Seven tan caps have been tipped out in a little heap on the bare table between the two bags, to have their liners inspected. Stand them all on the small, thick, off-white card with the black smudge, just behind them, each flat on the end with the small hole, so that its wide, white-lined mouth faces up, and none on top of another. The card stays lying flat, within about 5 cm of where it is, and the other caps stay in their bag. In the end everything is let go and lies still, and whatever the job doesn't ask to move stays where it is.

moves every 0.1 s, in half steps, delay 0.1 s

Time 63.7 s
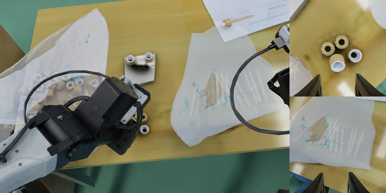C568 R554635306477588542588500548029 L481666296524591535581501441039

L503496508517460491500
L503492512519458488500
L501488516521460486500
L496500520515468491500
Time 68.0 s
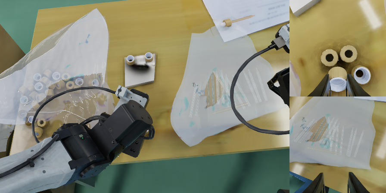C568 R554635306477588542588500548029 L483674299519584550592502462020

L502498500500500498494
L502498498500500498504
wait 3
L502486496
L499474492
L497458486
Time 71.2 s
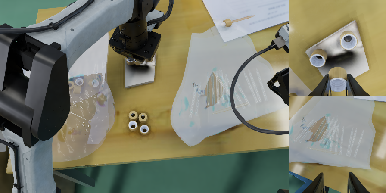C568 R554635306477588542588500548029 L486668339499600504592503460020

L503510490490500499500
L503508492490500499500
L503506492492500499500
L503506492492500499500
L503506492492500499500
L503506492492500499500
L503506492492500499500
L503504492492500499500
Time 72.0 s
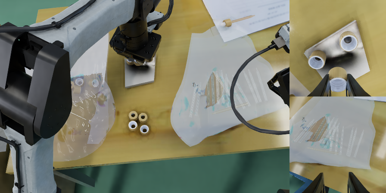C568 R554635306477588542588500548028 L487669339499600503592502460020

L501502494494500501500
L499500494
L500498496
hold
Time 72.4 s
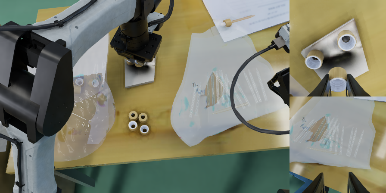C568 R554635306477588542588500548028 L487669339499600500592501460020

hold
hold
hold
L504510504
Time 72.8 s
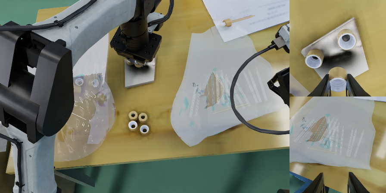C568 R554635306477588542588500548028 L487669339499600500592501460020

L507520509
L507520509
L507520509
L507514509500500498500
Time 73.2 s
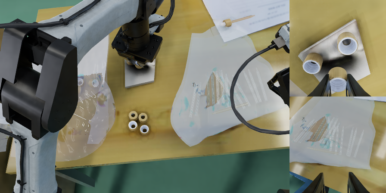C568 R554635306477588542588500548028 L487672339498600498592502460020

L507508509
L507512509
L505514508
L505514510
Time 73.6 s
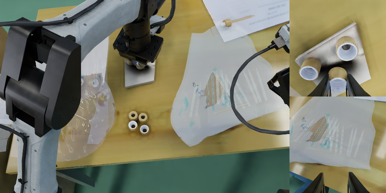C568 R554635306477588542588500548028 L488674339498600497592501460020

L505516508
L503516508
L503514508
L500512504
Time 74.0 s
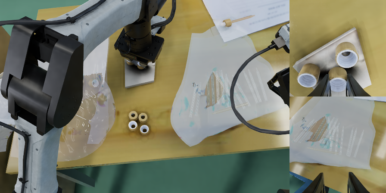C568 R554635306477588542588500548028 L488675340498600498592501460020

L500510504
L500506502
L500506502
L500506502
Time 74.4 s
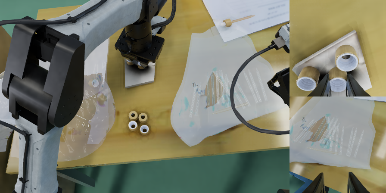C568 R554635306477588542588500548028 L488676341498600498592501460020

L500506502
L500506502
L500506502
L500506502
L498504500
L498504500
L498504498
L498504496
